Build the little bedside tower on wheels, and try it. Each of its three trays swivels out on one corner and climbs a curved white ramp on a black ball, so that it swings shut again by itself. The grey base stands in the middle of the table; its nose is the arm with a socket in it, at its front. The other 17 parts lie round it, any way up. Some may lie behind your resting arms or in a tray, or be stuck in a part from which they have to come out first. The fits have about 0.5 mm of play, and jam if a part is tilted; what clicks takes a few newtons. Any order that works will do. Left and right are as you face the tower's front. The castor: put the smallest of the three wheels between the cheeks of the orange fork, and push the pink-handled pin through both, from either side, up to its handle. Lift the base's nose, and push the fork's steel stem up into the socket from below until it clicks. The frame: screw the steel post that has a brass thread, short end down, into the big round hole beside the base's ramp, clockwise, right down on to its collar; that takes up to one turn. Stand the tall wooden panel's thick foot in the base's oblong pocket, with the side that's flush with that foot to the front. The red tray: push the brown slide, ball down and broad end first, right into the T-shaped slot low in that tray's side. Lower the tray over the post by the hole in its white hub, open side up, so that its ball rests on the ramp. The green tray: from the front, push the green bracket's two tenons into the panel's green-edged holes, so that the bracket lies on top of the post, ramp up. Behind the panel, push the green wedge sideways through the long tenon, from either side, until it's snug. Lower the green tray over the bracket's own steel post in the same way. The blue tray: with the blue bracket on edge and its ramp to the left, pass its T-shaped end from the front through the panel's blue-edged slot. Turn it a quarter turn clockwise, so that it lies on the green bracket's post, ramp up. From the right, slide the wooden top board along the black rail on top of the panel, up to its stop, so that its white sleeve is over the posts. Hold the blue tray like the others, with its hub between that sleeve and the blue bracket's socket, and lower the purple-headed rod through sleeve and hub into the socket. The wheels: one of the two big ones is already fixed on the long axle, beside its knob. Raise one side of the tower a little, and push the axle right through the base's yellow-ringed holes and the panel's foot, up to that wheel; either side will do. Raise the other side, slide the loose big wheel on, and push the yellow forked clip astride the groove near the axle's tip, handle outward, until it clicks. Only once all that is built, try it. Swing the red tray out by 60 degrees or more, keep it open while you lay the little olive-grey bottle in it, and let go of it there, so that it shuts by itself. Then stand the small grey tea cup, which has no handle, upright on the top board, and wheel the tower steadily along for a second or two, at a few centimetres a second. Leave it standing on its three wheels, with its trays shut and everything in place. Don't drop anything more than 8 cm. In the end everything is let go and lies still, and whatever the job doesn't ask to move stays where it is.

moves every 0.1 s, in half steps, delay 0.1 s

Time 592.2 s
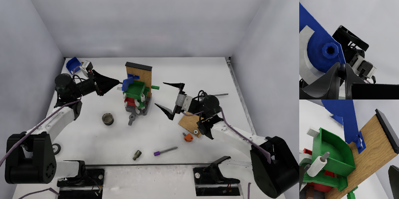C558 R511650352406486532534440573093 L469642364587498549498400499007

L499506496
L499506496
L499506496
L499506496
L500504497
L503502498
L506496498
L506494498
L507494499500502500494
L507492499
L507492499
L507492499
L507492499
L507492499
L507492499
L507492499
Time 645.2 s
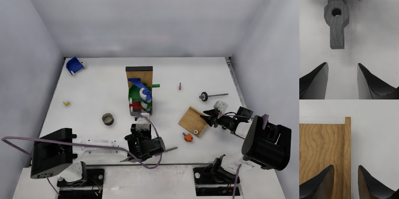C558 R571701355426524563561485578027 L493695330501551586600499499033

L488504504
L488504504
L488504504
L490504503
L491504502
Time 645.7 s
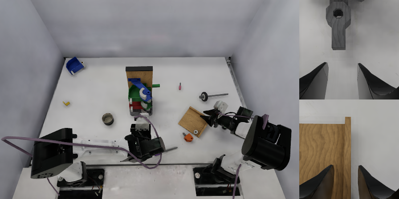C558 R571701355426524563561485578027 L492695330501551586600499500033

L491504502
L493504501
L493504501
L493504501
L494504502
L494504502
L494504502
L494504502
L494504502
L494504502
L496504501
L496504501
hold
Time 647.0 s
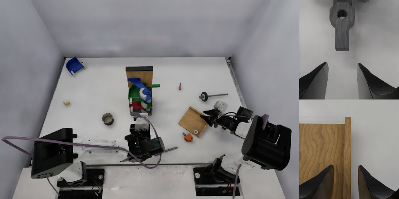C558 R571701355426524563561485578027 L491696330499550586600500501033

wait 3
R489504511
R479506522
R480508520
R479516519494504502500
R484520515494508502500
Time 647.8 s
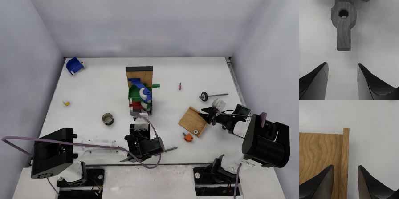C558 R568700358425523561559483579027 L491696330499550586600500501033

R483522514491506502500
R483522511493506501500
R487520513493508501500
R489518511496508501500
R491520507494508502500
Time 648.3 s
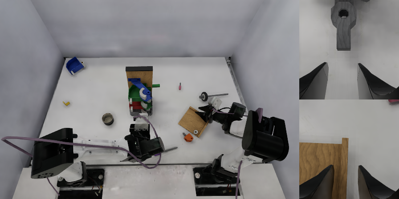C558 R565701361424523561559483579027 L491696330499550586600500501033

R492520506494506502500
R492518506494506499500
R494516502494506499500
R498514501494506499500
R500514500494506499500
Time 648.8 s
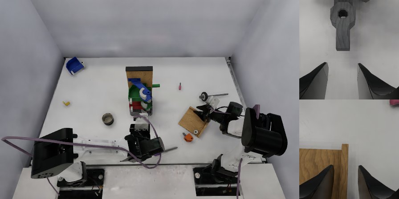C558 R563702363425523562559483579027 L491696330499550586600500501033

R502516499494504499500
R500516497494504499500
R500516497494504499500
R500516497494504499500
R500516497494504499500
R500516497494504499500
R500516497494504499500
R500514497496504501500
R500512497
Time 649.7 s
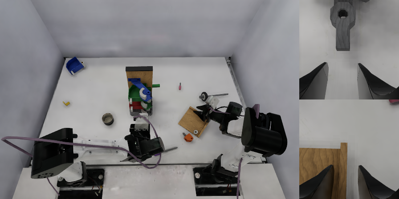C558 R563703363425524562560484578027 L491696330499550586600500501033

R500506497
hold
hold
hold
hold
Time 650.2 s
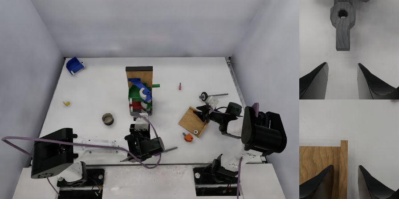C558 R563704363426524563561485578027 L491696330499550586600500501033

hold
hold
hold
hold
R500500500500500500490
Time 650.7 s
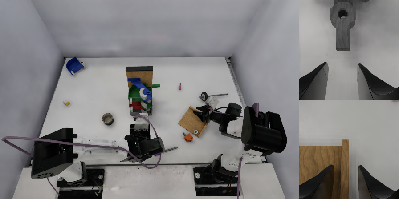C558 R563704363426524563561485578027 L491696330499550586600500501033

R500500500500500500490
R500500500500500500492
hold
hold
hold
R500500500500500500483
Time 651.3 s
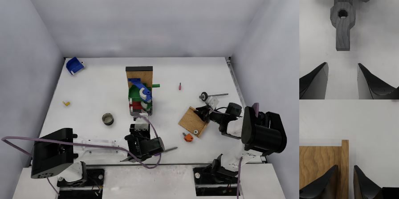C558 R563704363426524563561485578017 L491696330499550586600500501033

R500500500500500500483
R500500500500500500491
R499500498500500500494
R500500500500500500494
R500500500500500500494
R502470509505498496494
R505442516508498494494
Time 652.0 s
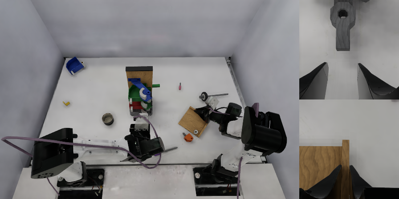C558 R563704363426524563561485578008 L491696330499550586600500501033

R504424515509498495494
R504414518511498494494
R502424509505498496494
R498438501
R498456501
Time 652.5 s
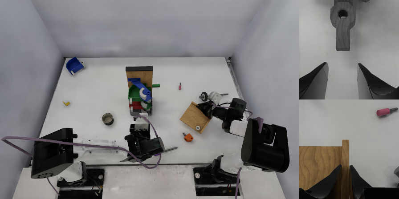C558 R564693364427523564561481577008 L491696330499550586600500501033

R500470503
R498488501
R498496501500498500494
R500496503500498500494
R497502500
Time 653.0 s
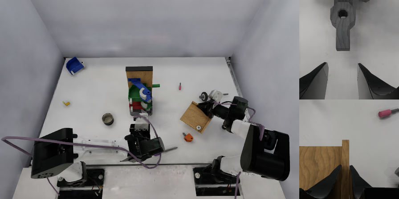C558 R563691363427525563562484577008 L491696330499550586600500501033

R496506498498498501494
R498506497
R496504498
R497500500
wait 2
R496490511501494502494 L500486500498502494532
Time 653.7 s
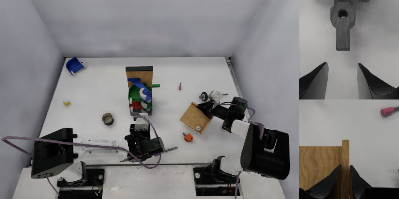C558 R563692362427525563562486577008 L491696330499550586600500501033

R492482522500492500494 L498474501497502490532
R485462545500486500494 L495444504494506479523
R479438567502480499494 L497418502491508469500
R469416586500472500494 L492388499488514459528
R459408586496468501494 L487374493487522454527
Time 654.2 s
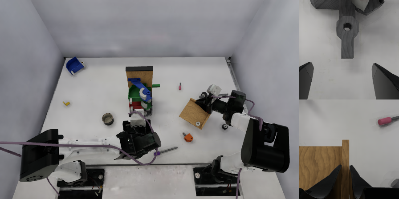C558 R561688370423526559557486581008 L489687332503550587600490502069

R443404576492462503494 L476372483490528455519
R432404562488460504494 L469376476492534458500
R421404545485458507494 L476392483497536461500
R414402533483458508494 L488406494501538463500
R407400515483458508494 L514420524506536462500
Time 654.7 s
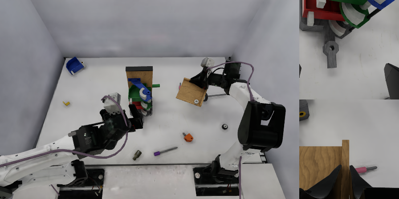C558 R551669389414527543540486590008 L481660334526543586591459494092

R404398502483458508494 L541422549511536459500
R400396482482456509494 L551412572522538457500
R400396470482456509494 L552396582534540456500
R398400448479456509494 L539380581547540460500
R399406430477456510494 L528370577557540465500
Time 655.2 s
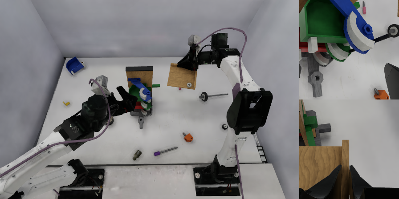C558 R532650396406528520518489598008 L478650349537532587581443486092

R424434430477466510494 L524376550556538474500
R450460437479478509494 L524394527549536482500
R476480450481488508494 L528414506541532488500
R486480466488492507494 L526430497534528491500
R489478473492492509494 L523442497528524493500
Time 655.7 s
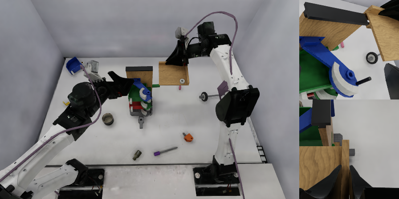C558 R519642390404528504503495600008 L476637361546508588573440467092

R490476475492494509494 L520452497525522493500
R487476474493494508494 L518454496523520494500
R485474474493492508494 L515456496523520494500
R484474477495492509494 L515454496522520495500
R487474477496494508494 L517458492519518495500
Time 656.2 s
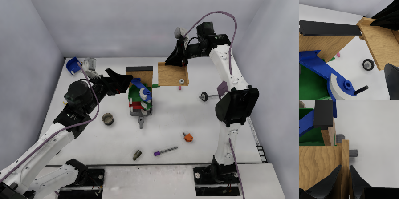C558 R518642390404528503503497600008 L475633363549502587571442462092

R491474479496494508494 L521464488518518496500
R494474482497494510494 L523466484515518496500
R494474482499494508494 L522466485515516496500
R494474482499494508494 L522470485513516497500
R494474482499494508494 L520470487513516497500
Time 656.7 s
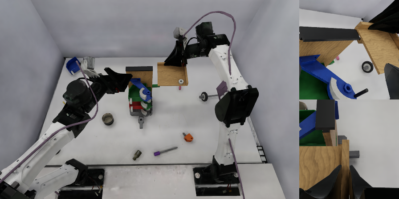C558 R518642389404528502502498600008 L475632364550499587571442459092

R494474482499494508494 L520470487513516497500
R494474482499494508494 L520470487513516497500
R495476484499494508494 L520470487512516496500
R496478485499496506494 L520470487512516496500
R499480488 L520470487512514496500
R500482490 L520470487512514496500
R500484490 L520468487512514496500
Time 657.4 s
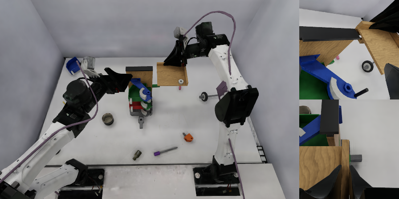C558 R517641388403526501500499600008 L475632364550499587571443459092

R500484490 L520470487512514496500
R500484490 L520470487512514496500
R500484490 L520470487512514496500
R500484490 L520468487512514496500
R501484492 L520468487512514496500
R501484492 L519472488512514496500
R501484492 L519474488510514497500
R501484492 L517476489510512497500
R501484492 L516478488509512498500
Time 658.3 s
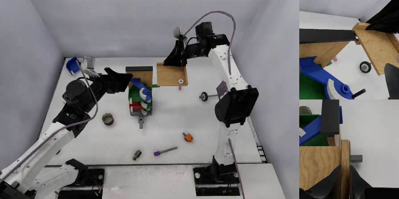C558 R517641388403526500500500600008 L475631363551497586570443457092

R501484492 L514478489509512498500
R502484493 L514478489509512498500
R501488494 L514478489509510498500
R502490496 L513478490509510498500
R500494497 L513478490509510498500
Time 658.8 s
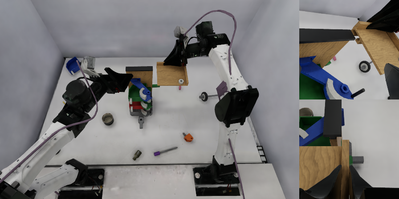C558 R517640387403525500500500600008 L475631363552497585569443456092

R500494497 L513478490509510498500
R500494497 L513480490509510498500
R500494497 L513478490509510498500
R500494497 L513480490508508497500
R500494497 L511482491508508497500
R500494497 L509482493506508498500
